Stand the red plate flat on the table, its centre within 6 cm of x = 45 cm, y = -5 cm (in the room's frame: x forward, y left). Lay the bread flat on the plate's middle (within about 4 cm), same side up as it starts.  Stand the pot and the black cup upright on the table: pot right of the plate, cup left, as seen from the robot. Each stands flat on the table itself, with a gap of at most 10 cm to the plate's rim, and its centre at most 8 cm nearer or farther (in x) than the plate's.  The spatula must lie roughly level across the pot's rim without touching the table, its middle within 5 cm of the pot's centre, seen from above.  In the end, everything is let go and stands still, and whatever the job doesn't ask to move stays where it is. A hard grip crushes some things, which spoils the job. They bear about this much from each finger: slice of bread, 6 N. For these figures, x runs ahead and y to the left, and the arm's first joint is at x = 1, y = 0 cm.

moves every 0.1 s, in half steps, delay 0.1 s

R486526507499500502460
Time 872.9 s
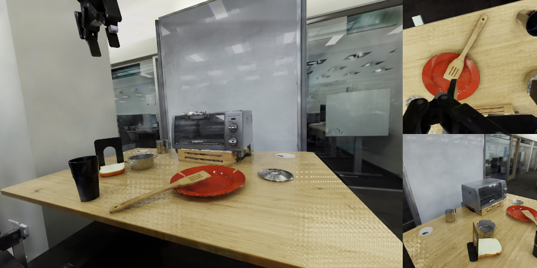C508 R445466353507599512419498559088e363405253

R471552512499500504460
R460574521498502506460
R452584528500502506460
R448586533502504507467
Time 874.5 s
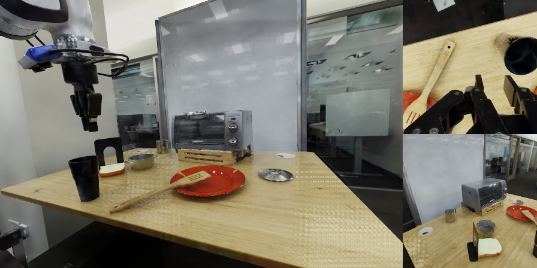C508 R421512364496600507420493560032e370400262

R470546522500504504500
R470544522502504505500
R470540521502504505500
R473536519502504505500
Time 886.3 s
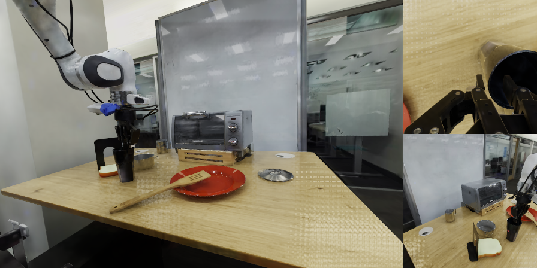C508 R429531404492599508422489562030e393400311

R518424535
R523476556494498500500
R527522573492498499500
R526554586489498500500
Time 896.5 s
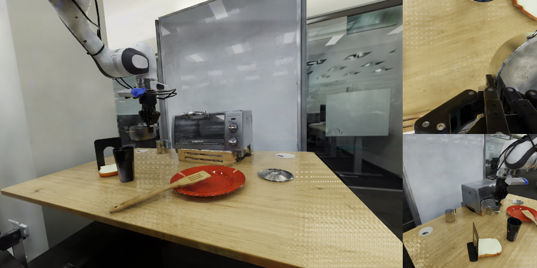C508 R445519431493599509424489564006e400407326

R551496393495494502494
R547498398497492503494
R547496402497492503494
R546494404499494504494
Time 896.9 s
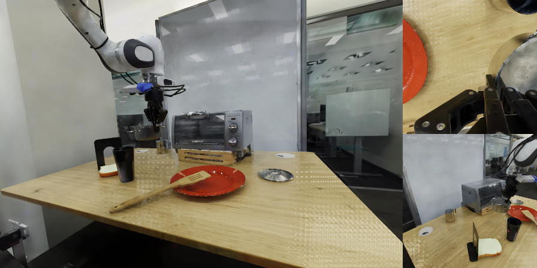C508 R456519416493600507423491564006e401404319

R548494405499494504494
R546492404500494504494
R546492406500494504494
R545492408500494504494
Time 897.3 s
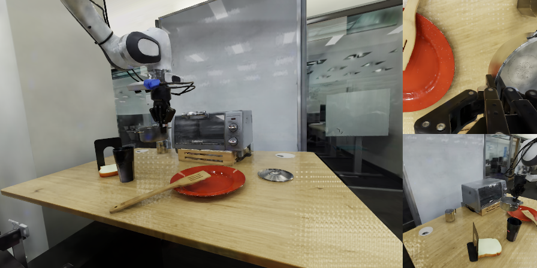C508 R464519406494600506423491564006e402403315

R544492410502494505494
R543494412502494505494
R542494411502494505494
R541494413502494505494
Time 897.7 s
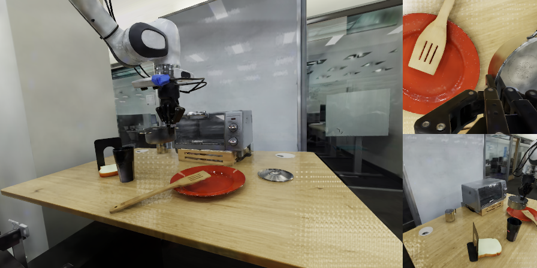C508 R475519392494600505423492563006e403401311

R541492413502494505494
R542492416502496505494
R542492416502496505494
R542492416504494506494
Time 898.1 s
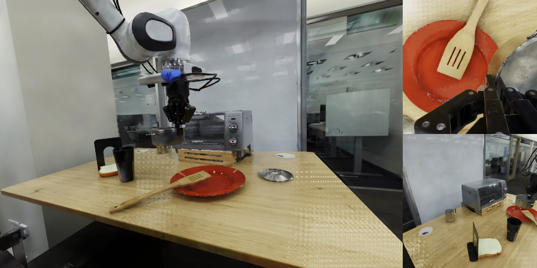C508 R484519380495600505423492564006e404401308

R540492415504494506494
R539492417503494508494
R539492417502494507494
R541492419502494507494
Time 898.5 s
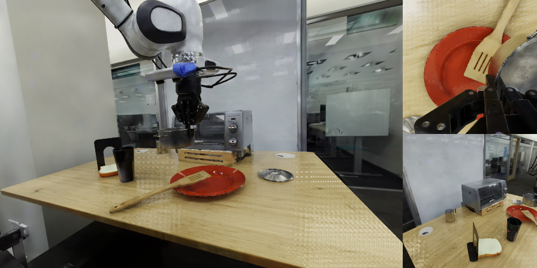C508 R493519368494600505423492564006e406401306

R542492422504494506494
R545492423504494506494
R547492424504494506494
R549492425502494507494
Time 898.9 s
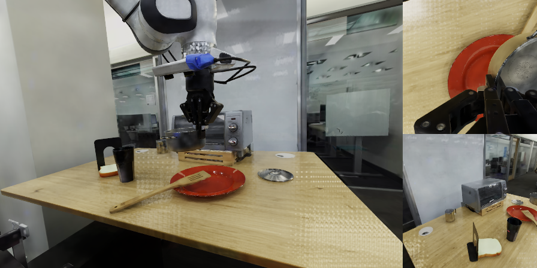C508 R500519357495600506423492563006e407401304

R552494428502496507494
R556496430502496507494
R560500431502494507494
R561512432502494507494
